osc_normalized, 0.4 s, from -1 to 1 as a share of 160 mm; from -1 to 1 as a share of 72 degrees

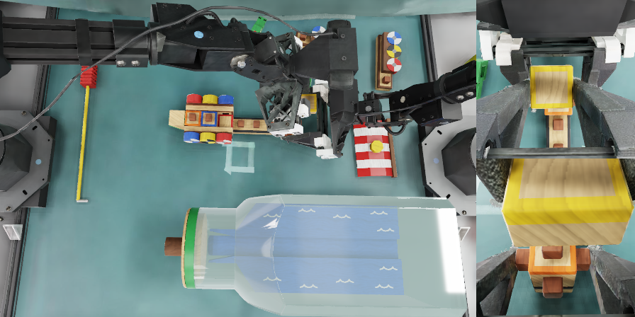R 81 -104 33, 2 86 -50, 100 -1 2, 52. L 86 -112 140, 0 -56 -83, -100 3 -1, 30. Camera -126 4 667, 21 -1 -98, 1 -100 1

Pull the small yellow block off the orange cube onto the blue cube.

[0.000, 0.006, 0.005, 0.000, 0.000, 0.000, 0.65, -0.001, -0.001, -0.003, -0.003, -0.001, -0.001, 1.00]
